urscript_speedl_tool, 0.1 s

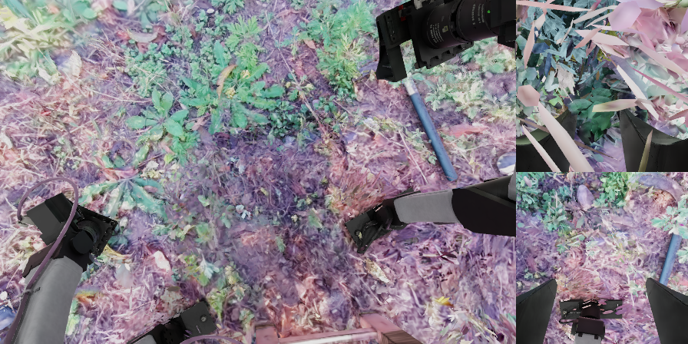R 250 457 279, -21 89 40, 90 1 44, 87. L -405 738 -29, -41 90 15, 42 4 91, 40. Camera 940, -1 99 17, 100 1 0

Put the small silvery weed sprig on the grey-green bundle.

speedl(in_tool([0.000, 0.000, 0.000, 0.00, 0.00, 0.00]), a=5) # right
rq_move(0) # right
speedl(in_tool([0.000, 0.000, 0.000, 0.00, 0.00, 0.00]), a=5) # left
rq_move(255) # left
